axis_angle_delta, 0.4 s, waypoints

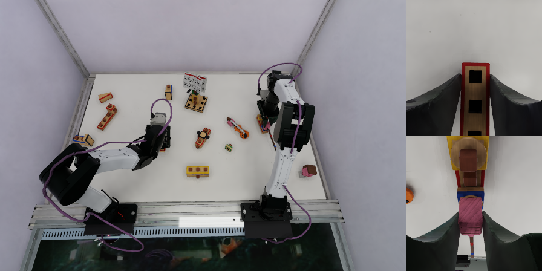R 388 -361 54, -1 0 -100, 16 -99 -1, 24. L 327 115 59, 86 -11 -50, -13 -99 0, 31. Camera -154 -36 928, 48 -3 -88, -2 -100 2

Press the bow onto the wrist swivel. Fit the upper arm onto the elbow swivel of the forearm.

right position: 0.1 0.0 0.0; gripper: 4.6
left position: 1.2 -1.0 3.8; rotation: -0.99 0.11 0.13 13.1; gripper: 0.0
